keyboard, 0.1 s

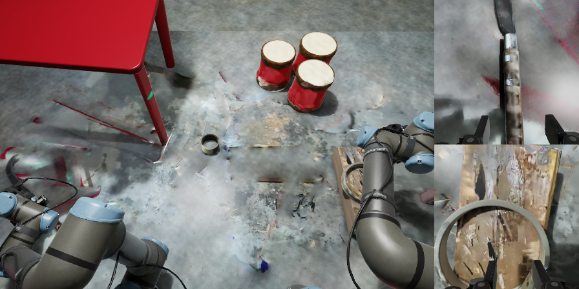R 657 1044 494, 0 100 0, 99 0 15, 40. L -756 1135 338, -25 94 23, 66 -1 75, 60. Camera 1260, -1 87 50, 100 1 0

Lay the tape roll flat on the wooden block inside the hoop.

R> a26 f1 w8 x1
